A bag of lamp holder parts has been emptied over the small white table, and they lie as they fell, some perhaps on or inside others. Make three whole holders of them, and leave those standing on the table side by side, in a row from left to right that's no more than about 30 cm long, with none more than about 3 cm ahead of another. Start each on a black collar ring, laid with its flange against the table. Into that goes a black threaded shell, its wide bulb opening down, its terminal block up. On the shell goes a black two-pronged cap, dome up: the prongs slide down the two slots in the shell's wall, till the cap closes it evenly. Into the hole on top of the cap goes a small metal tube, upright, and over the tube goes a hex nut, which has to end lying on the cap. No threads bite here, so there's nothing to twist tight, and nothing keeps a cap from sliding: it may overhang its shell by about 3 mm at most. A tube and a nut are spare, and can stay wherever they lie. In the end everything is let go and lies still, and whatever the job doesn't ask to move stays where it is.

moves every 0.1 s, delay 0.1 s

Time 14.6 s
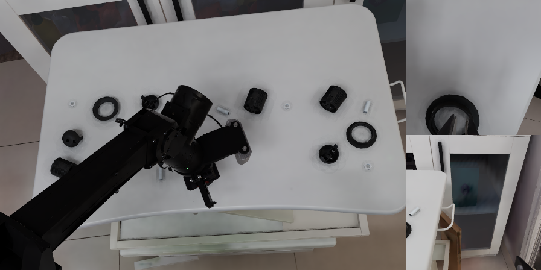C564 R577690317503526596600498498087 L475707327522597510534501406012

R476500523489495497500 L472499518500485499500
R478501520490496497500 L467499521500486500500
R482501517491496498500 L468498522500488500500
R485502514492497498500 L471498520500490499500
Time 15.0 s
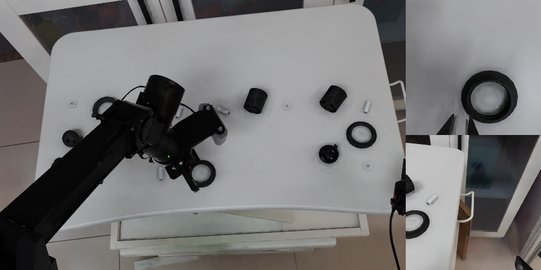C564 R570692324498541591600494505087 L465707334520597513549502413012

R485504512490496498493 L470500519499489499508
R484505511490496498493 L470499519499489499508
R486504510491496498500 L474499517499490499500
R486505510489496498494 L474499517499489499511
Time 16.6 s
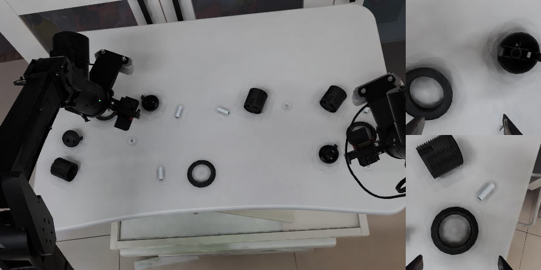C564 R551701340487588546593495536059 L427705361507597524594502466069

R498505499490496497500 L491500506500488500500
R498504498491496498500 L492500505500489499500
R499504499491496498500 L492500505500489500500
R498504499490495498500 L491501505500489500500
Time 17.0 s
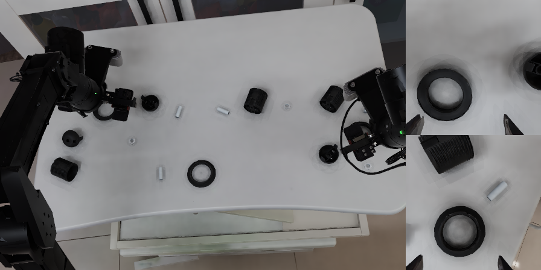C564 R550703341487592536592497540059 L425705363504597525598501478069

R499503500491496498500 L492501504500490500500
R498502501493496498500 L493500505500490500500
R499502502494497498500 L494500505500491500500
R499501501495497498500 L496500503500493500500
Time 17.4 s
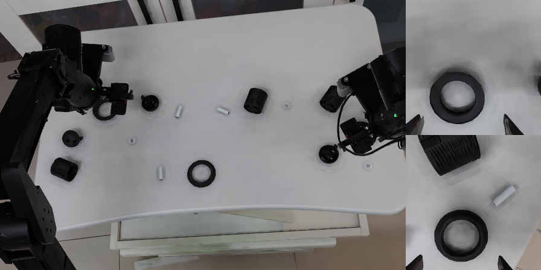C564 R549705343488596526590499545059 L422705365501597525600502491069

R500500499497498499500 L497501501499496500500
R501499497
R500499498
R500499498
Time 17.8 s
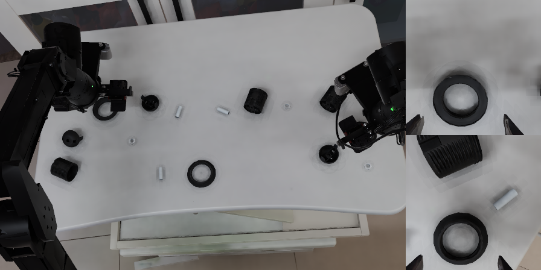C564 R549705343489596524589499546059 L422705365501597525600501493069

R500499498
R500499498
hold
hold
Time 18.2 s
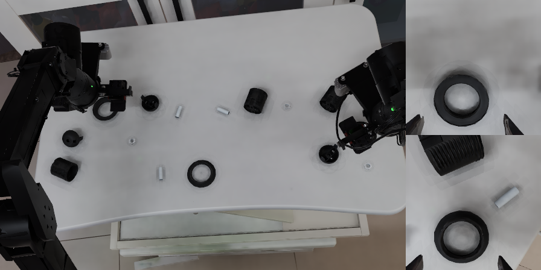C564 R549705343489597523589500546059 L421705365500597525600501494069

hold
R499502501
R499504502
R498507503
R499507503
R499508502
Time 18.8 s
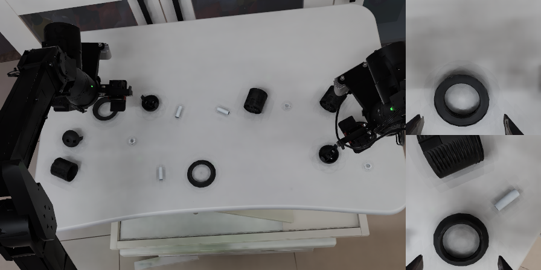C564 R549706343488597523589500546059 L421705365500597525600501494069

R499509501
R499510501
R500510501
R500510501
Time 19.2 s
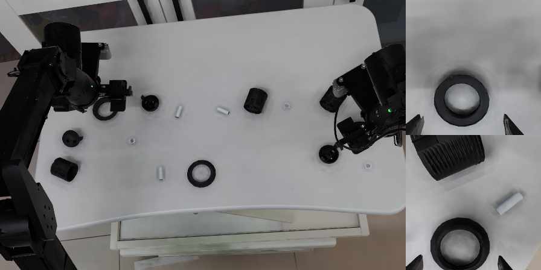C564 R549708344488597523589500546059 L421705365500597525600501494069

R499510500
R499509500
R500507500
R500506500
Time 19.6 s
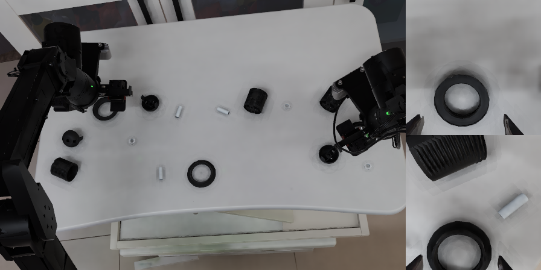C564 R549711344488597523589500546059 L421705365500597525600501494069

R500504500
R500504499499501500493
R500503499499501500493
R500503499499501500492
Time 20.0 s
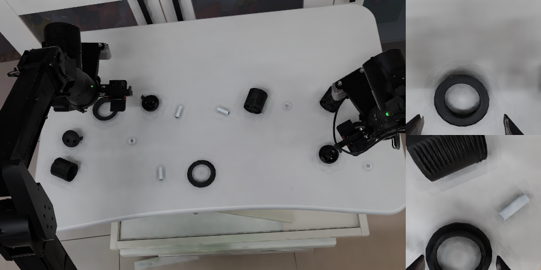C564 R549711344488597523589500546055 L421705365500597525600501494069

R500502499500500500495
R500502499500500500460
R500500500500500500460
R500499501500500500460
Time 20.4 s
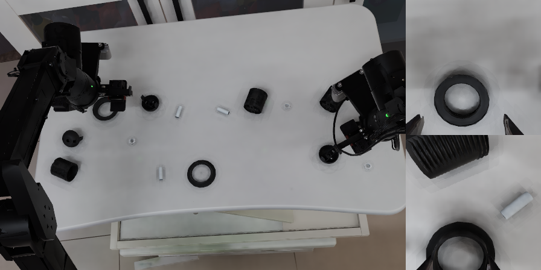C564 R549712344489597523589500546042 L421705365500597525600501494069

R500500501500500500460
R500500500500500500460
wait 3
R500495498499500500490
R501490496498499499490
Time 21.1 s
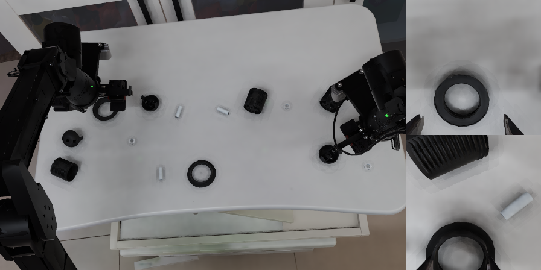C564 R549712344489597522589500546042 L421705365500597525600501494069

R493479491498492500490
R485472487499485500490
R474475484501481501490
R469483481501481500490
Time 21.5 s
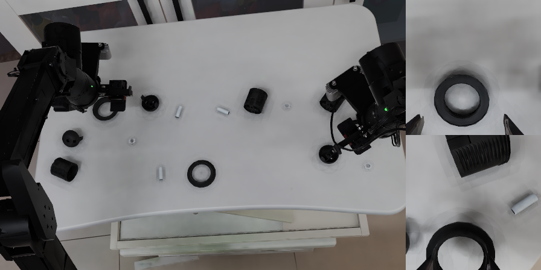C564 R544703341485597520582501557042 L421705365500597525600501494069

R476491484500486500490
R476494485501485500490
R474495484501483500490
R471498482501479500490
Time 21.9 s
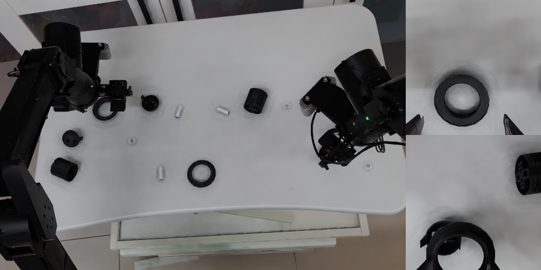C564 R535702336482597517571501570042 L421705365500597525600501494069

R472500483501478501490
R477503485501478500490
R478505486501478500490
R480507489500478500490
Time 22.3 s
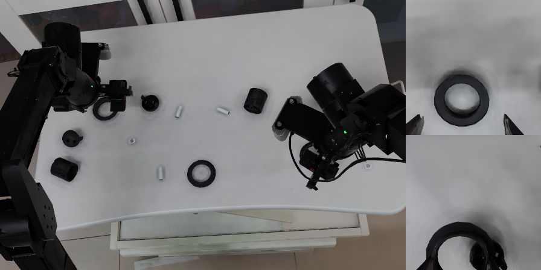C564 R524702330478597512550500587042 L421705365500597525600501494069

R482508491500478501490
R486511492501478501490
R489511493501479501490
R493508496501486500490
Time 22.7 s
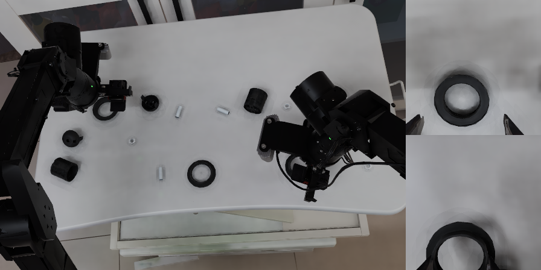C564 R518705327475597507526500597042 L421705365500597525600501494069

R497508498500490500490
R498508499500491500490
R498509499500491500490
R499506499500494500490
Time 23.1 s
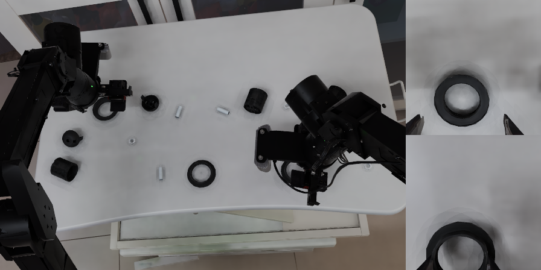C564 R517708326475597504513500599042 L421705365500597525600501494069

R500506499
R501507498
R501509498499500500490
R500506499
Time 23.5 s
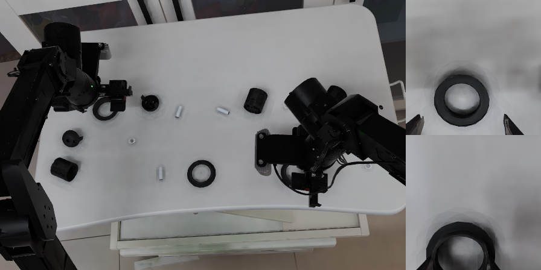C564 R517711326475597503510500600042 L421705365500597525600501494069

R500503499
hold
R501501499
hold
R501501499
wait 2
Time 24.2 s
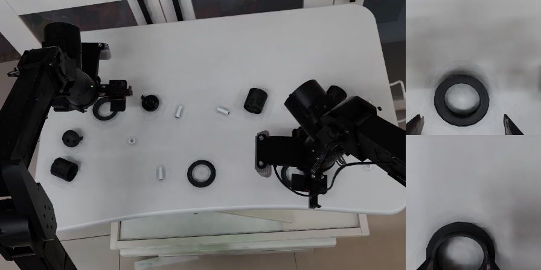C564 R517712326475597503510500600042 L421705365500597525600501494069

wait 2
R500500499500500500514
R500499499500500500514
R498493499499500503512
R496487498497501506500
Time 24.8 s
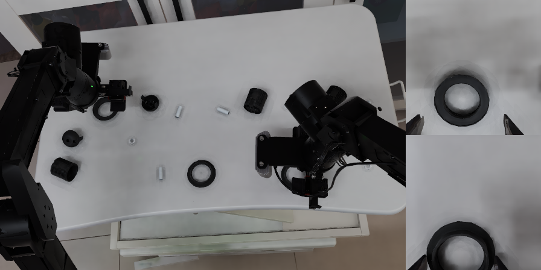C564 R517712325474597502510501600053 L421705365500597525600501494069

R493477499496502513500
R491471499495503518500
R488469500494504521500
R486470500493504522500
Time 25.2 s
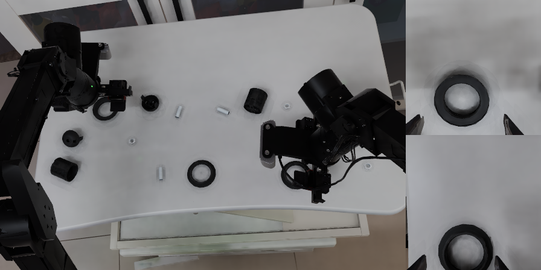C564 R514703326455589498513508599054 L421705365500597525600501494069

R485471501494504522500
R484470500494504522500
R484470501494505522500
R484470502494505522500
